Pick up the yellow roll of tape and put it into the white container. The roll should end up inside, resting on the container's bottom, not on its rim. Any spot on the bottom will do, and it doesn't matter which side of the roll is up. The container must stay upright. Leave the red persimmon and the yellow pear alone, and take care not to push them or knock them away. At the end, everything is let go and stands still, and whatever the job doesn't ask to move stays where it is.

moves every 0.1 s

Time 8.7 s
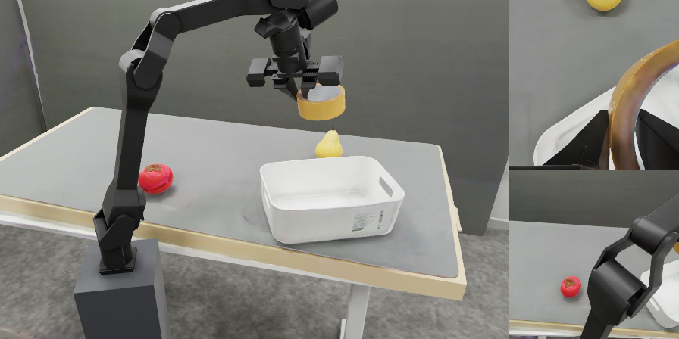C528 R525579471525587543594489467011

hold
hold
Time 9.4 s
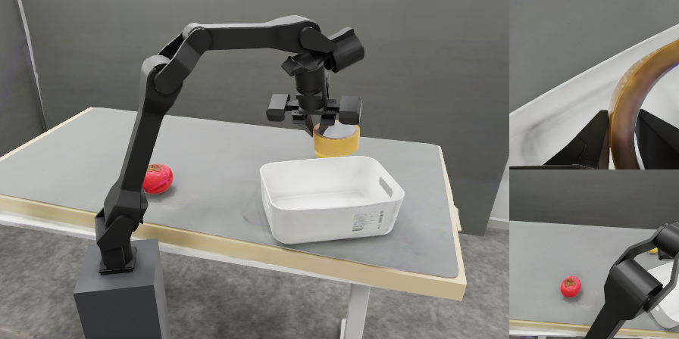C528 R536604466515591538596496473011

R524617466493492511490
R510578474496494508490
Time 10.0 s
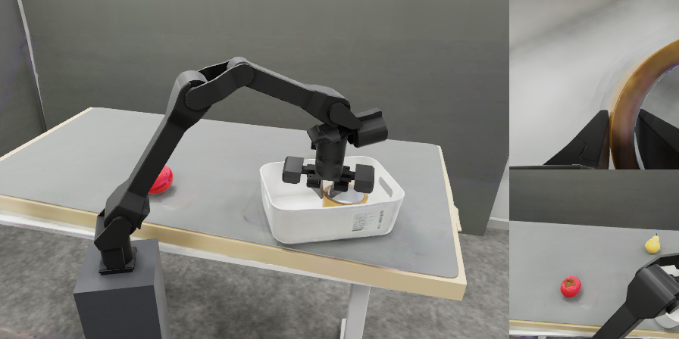C528 R540631457504594535598503480011

hold
R500501500
R500504500
R500505500
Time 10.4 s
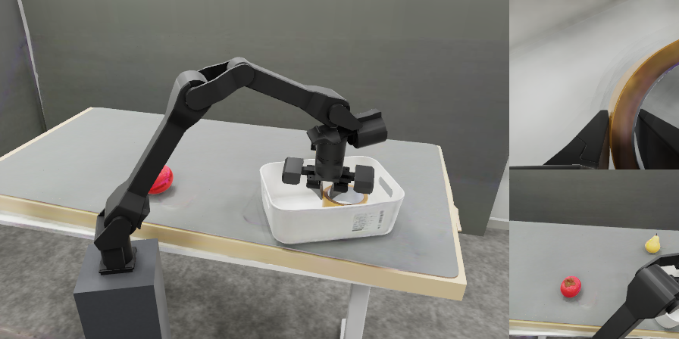C528 R540631457504594535598503480011

R500504500
R499505500
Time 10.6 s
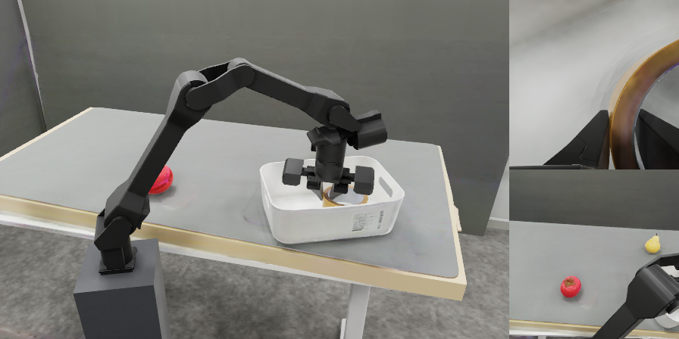C528 R540632457504594535598503480011

R499505500
R500504500
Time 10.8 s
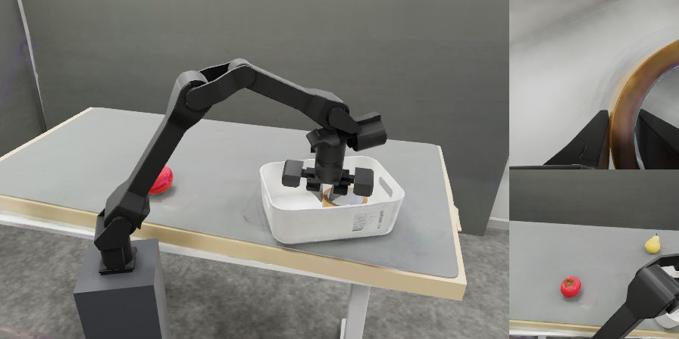C528 R540633457504594535598503480011

R500505500
R500506500
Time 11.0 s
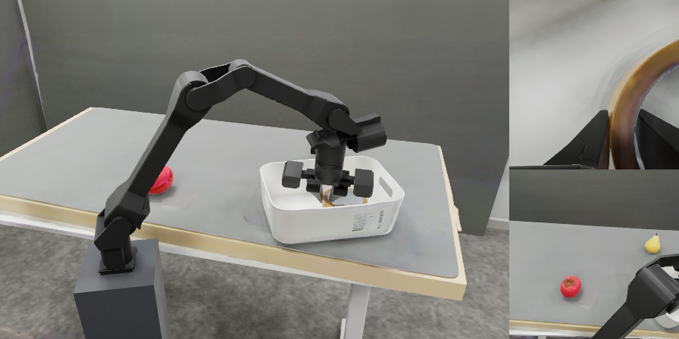C528 R540634457504594535598503480011

R500505500
R499505500
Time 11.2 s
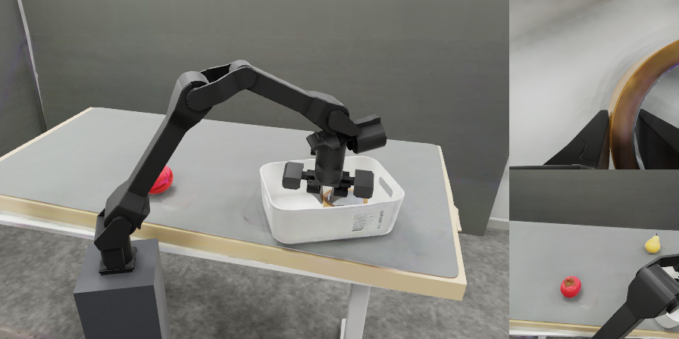C528 R540634457505594535598503480011

R500500500
R500500500
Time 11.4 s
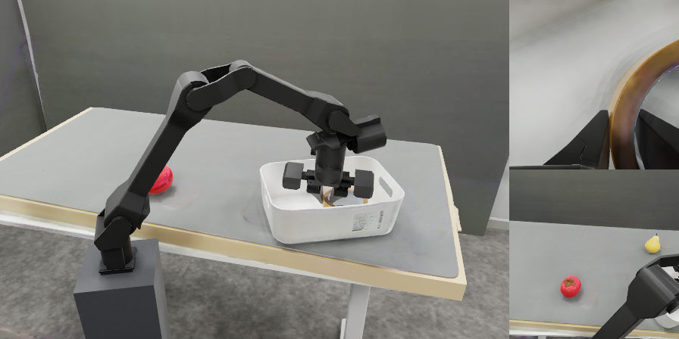C528 R540634457505594535598503480011

hold
R499502500
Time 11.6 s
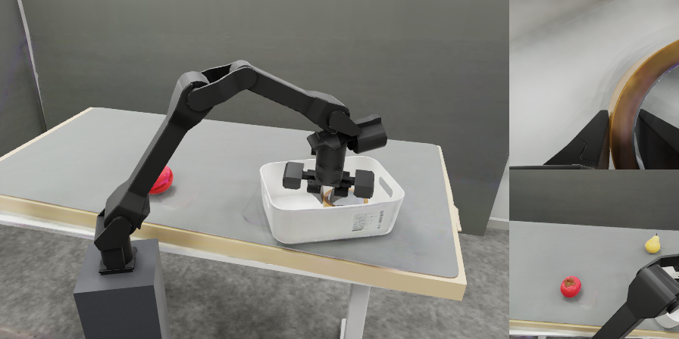C528 R540634457504594535598503480011

R499501500500500500524
R499501500500500500524
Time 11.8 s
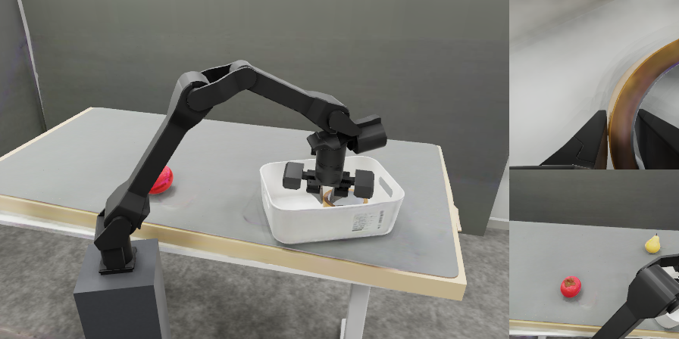C528 R540634457504594535598503480023

R500491499500500500538
R499480500500500500518
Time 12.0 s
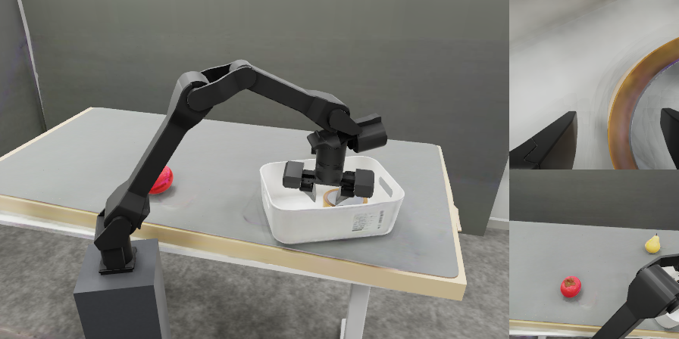C528 R540632457504594535598503480049

R497465499500500499525
R495456498501500498515
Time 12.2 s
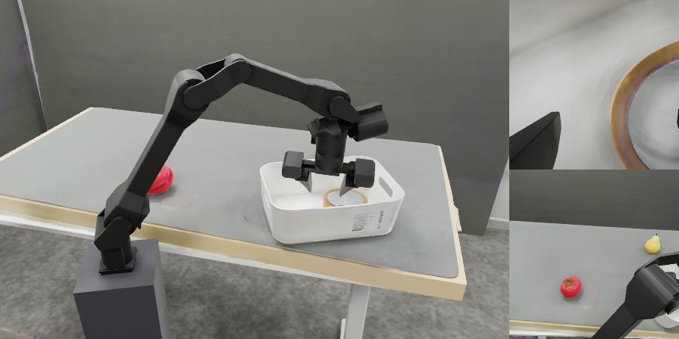C528 R540625457505594535598503480066

R491452497501500497524
R488453495501500497515
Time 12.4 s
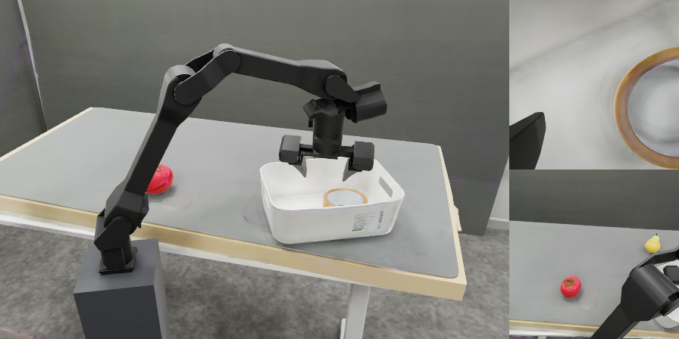C528 R538615456506593536598501480083

R486461495501500497508
R486469494501500497500
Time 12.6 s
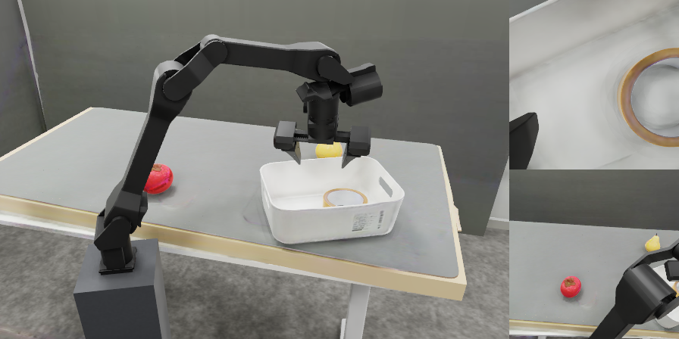C528 R535608455509593536598499480086

R492484496
R498495499
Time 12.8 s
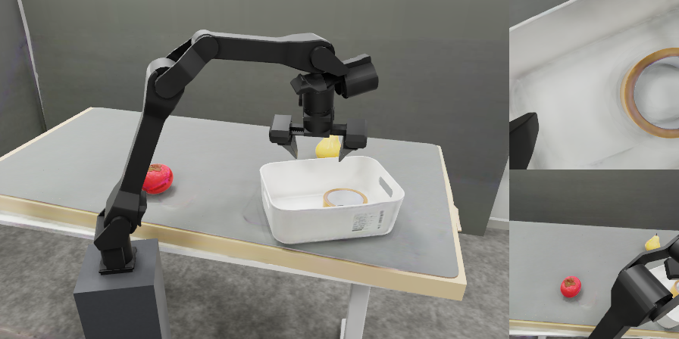C528 R534605455509593537598498480086

hold
hold
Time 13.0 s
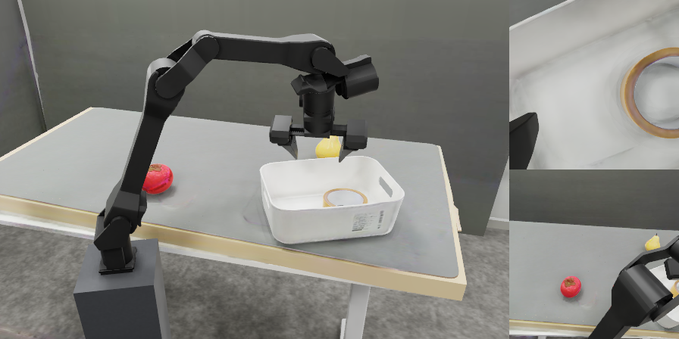C528 R534605455509593537598498480086

hold
hold
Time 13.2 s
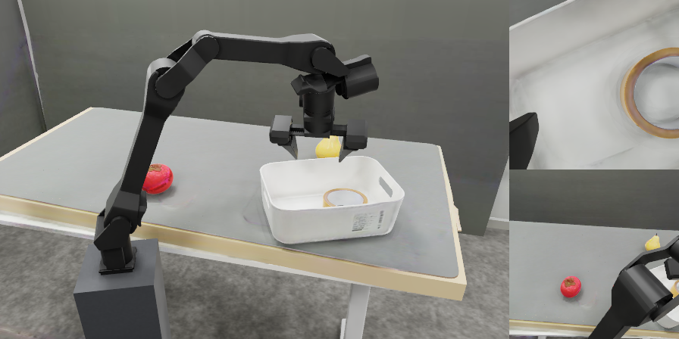C528 R534605455509593537598498480086

hold
hold
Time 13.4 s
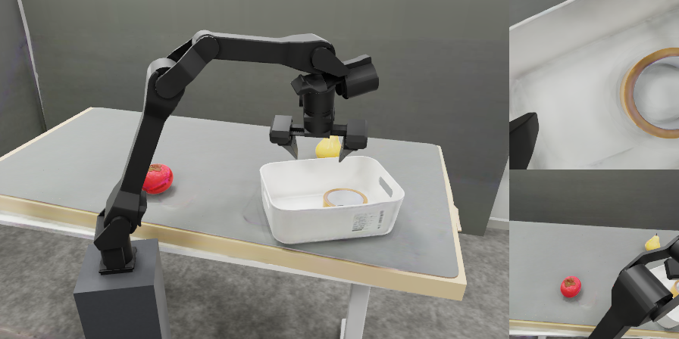C528 R534605455509593537598498480086

hold
hold
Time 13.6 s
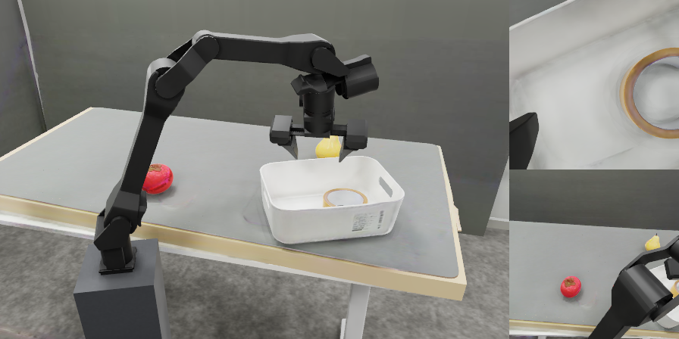C528 R534605455509593537598498480086

hold
hold
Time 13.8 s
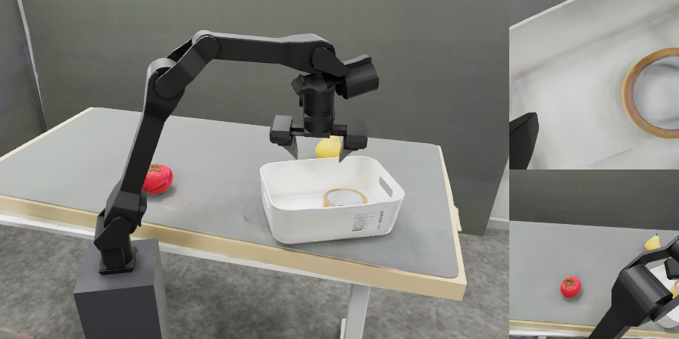C528 R534605455509593537598498480086

hold
hold
